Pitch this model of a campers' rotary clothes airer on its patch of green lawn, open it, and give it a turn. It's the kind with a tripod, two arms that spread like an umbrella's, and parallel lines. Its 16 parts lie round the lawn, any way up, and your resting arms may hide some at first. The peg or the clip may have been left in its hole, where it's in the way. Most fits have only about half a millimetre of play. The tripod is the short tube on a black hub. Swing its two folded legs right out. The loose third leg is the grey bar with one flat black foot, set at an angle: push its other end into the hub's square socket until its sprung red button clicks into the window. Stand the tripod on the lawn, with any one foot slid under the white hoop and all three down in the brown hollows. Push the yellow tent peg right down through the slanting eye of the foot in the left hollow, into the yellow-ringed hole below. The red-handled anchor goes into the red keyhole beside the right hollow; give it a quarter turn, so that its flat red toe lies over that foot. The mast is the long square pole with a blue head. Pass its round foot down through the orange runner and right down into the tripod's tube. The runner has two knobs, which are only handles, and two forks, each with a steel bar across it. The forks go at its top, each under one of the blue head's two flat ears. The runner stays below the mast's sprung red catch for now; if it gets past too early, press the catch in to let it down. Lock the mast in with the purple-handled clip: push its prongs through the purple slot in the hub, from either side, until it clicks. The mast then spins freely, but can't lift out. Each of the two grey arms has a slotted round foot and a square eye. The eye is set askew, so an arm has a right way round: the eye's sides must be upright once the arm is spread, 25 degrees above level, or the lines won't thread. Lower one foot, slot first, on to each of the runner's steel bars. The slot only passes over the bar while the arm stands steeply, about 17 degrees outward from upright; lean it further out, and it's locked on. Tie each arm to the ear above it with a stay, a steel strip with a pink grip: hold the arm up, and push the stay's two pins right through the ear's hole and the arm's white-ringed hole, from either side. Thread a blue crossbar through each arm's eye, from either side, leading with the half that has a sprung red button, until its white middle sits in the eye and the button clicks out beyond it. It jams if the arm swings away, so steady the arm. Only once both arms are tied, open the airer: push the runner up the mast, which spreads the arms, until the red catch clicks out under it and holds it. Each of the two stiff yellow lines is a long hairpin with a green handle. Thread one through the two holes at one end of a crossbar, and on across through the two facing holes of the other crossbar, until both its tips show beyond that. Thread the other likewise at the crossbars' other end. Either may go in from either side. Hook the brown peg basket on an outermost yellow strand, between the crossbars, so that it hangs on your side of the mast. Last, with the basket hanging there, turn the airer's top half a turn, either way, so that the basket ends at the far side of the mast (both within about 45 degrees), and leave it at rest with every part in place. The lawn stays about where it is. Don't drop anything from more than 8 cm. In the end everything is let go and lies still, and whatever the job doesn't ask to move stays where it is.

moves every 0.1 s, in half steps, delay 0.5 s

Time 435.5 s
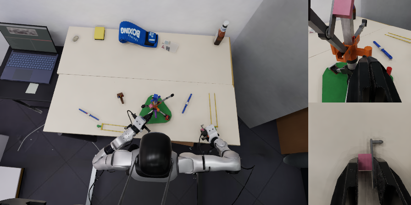C571 R579770295466569564589501546018e586696246 L503734311569509571572500430000e436737249

R496488498
R496498498
hold
hold
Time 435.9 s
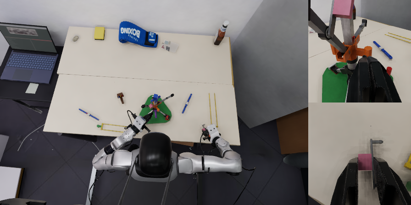C571 R580764295468570563589499547018e585692245 L503734311569509571572500430000e436737249

R496490502492500504490 L508500498511504509536
R495482508484500507490 L516500493521510521536
R491496513477502511490 L519498491530512528526
R489516513473502512490 L521498489530512532508
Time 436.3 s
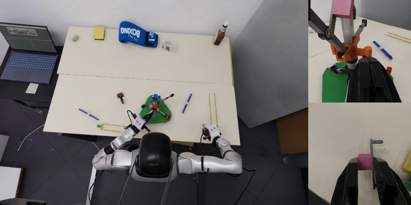C571 R579762294467570563588500547018e584690245 L503734311569509571572500430000e436737249

R485522511471500514490 L521498487532514532500
R485518513473500514490 L519502487530514532500
R481510511473502516490 L517502489530512532500
R477504511475502516490 L517500489530512530500
R475496512475500516490 L515502491530512532500
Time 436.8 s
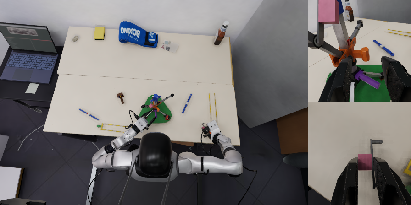C571 R577762297462575555588511546018e584690245 L505734310573509568566520427035e435736252

R471494512475500518490 L515502491532512532500
R471490510475502518490 L515502491532512532500
R469488510477502519490 L513502491532512532500
R467484510477502519490 L512502493530512532500
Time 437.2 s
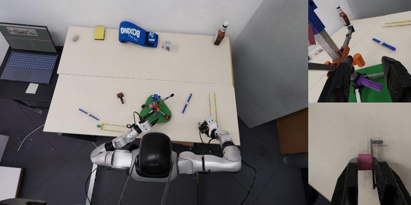C571 R573764299454579542586527543018e585694249 L509733308576511564554545428036e434734257

R465482512477500519490 L512502493530512532500
R465478510479500519490 L512502493530512532500
R463474510479502519490 L512502493532510532500
R463470510479502521490 L511498491532512530500
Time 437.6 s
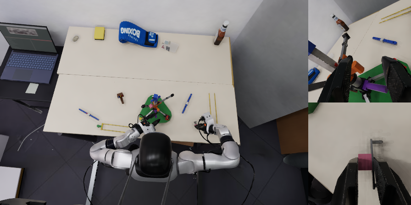C571 R567763300445578529582543538018e586698253 L512733306579514560537566435036e433731262

R459468511477500521490 L513492489534512528500e511504513
R460464508477500521490 L515486489534514528500
R458462507479500521490 L515484489536514528500
R458458507479500521490 L513484491536514528500
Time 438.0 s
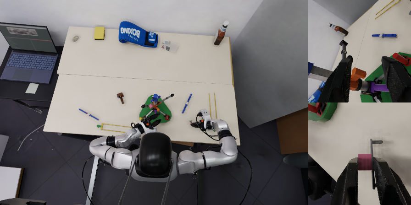C571 R560761302436575518576557532018e585701258 L513735306580520557517583446036e434729267

R456456507479500523490 L515486489534516528500
R456454507479500523490 L515488489534514528500
R456454505477500523490 L513488489534514528500
R456450505479500523490 L513490491534514526500
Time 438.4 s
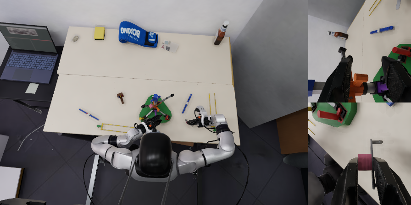C571 R553755303427568508568570523018e583702264 L515735305580525554497592462036e436729270

R456448505479500521490 L514490493532514528500
R454444505479498523490 L514492493534512528500
R452442505479498523490 L512494497534512528500e517502517
R470460504487500515490 L506496502523506519500e510506505
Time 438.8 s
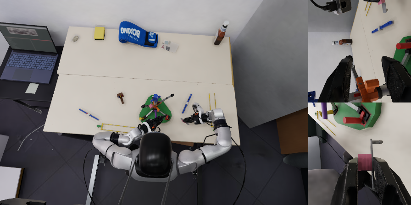C571 R545748304419559499558580514018e581703269 L518735303580530552477595482036e438727276

R486478501493500508490 L506494506525506520500
R494490502 L510492505530508524500
R496494502 L512494503534510528500
R498496504e498484502 L514498501534510530500
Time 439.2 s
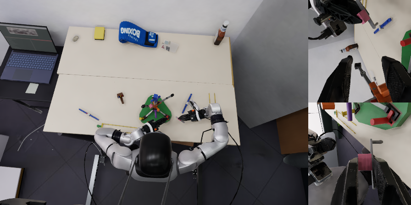C571 R537740305412548491547588504018e578702274 L520734301580534550460592502036e440725280

R496494504e498484502 L514496501534510530500
R496494502 L514496501534510530500
R496498500 L514496503534510530500
R496494502 L516496503534510530500
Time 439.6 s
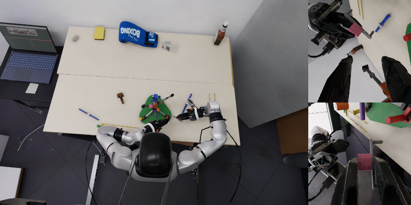C571 R536737305411544490544590500018e577701276 L522733301578537551448584518036e443724283

R496494502 L518496503534510530500e536488524
R496494502 L516498505532508528500e535490520
R496494502 L512496507525504520500
R496494502 L511492511521502515500
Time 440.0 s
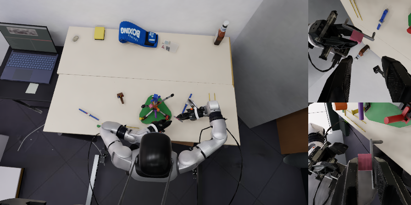C571 R536737305411545489545589499018e576700276 L525733300575541552437568537036e448722288

R496494502 L513496511519502513500
R496494502 L515498511519504513500
R496494502 L517498511519504515500
R496494502 L511496511515502509500
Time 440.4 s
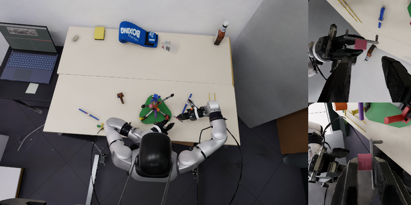C571 R536737305411545490545589499018e576700276 L528733299572545554430549552036e453720292

R496494502 L505496510508498503500
R496494502 L501496510
R496494502 L501494510
R498496502 L503492510
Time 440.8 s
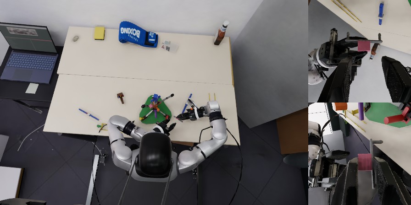C571 R536737305411545490545589499018e576700276 L530733299570545555429538559036e457718294

R498496502 L503492510
R498496502 L501492510
R498496502 L501492510
L503492510
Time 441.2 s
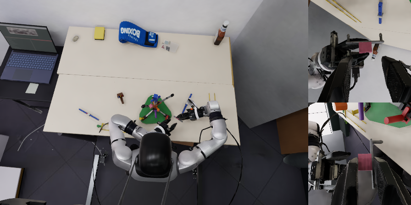C571 R536737305411545490545589499018e576700276 L531734299569546556428535560036e459717295

L502492508
L502492508
L502492508
L502492508
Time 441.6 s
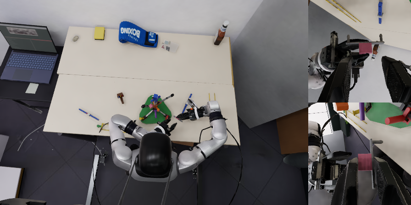C571 R536737305411544490544590500018e576700276 L531734299569546556428535560036e459717295

L502492508
L502492508
L500494508
L500494508
L502492506
L502492506
L500494506
L500494508
L500494508
L502494506
L502494506
L511500515
L517504521502500498500
L521506523
L519508521502502498500
L517506517
L511502513
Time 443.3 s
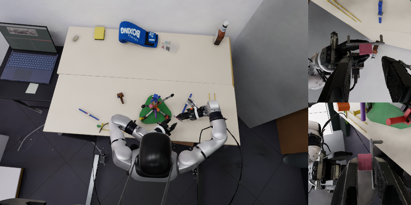C571 R535737305411544490544590500018e576700276 L531734300569545556428535560036e459717295

L509500511
L511500513
L513502515
L513502515
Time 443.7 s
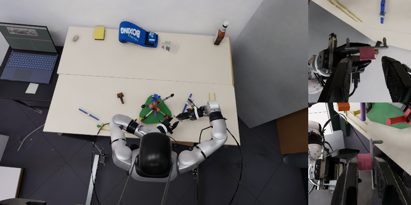C571 R535737305411544490544590500018e576700276 L535736302570545556429535561036e460718295

L507500512502498498465
L504496508502500498465
L502494506502500498478
L502494506502500498482
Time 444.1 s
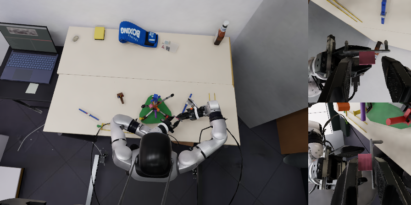C571 R535737305411544490544590501018e576700276 L536737304570545555429536561036e461718295

L502494506502500498482
L502494506502498498482
L502494506
L502494506
